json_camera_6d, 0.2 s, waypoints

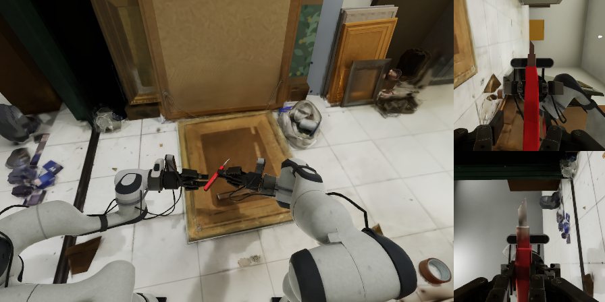R -27 94 941, -96 -21 15, -1 62 79, 19. L -85 122 931, 100 1 4, 4 -61 -79, 51. Camera 1165, 1 -62 -79
{"right": {"position": [-0.027, 0.094, 0.941], "rotation": [0.263, -0.757, 0.598, -0.011, 0.618, 0.786], "gripper": 0.019}, "left": {"position": [-0.085, 0.122, 0.931], "rotation": [-0.016, -0.790, 0.613, 0.039, -0.614, -0.789], "gripper": 0.051}}

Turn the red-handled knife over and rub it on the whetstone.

{"right": {"position": [-0.027, 0.094, 0.941], "rotation": [0.263, -0.757, 0.599, -0.011, 0.618, 0.786], "gripper": 0.000}, "left": {"position": [-0.073, 0.115, 0.925], "rotation": [-0.033, -0.789, 0.614, 0.011, -0.615, -0.789], "gripper": 0.046}}
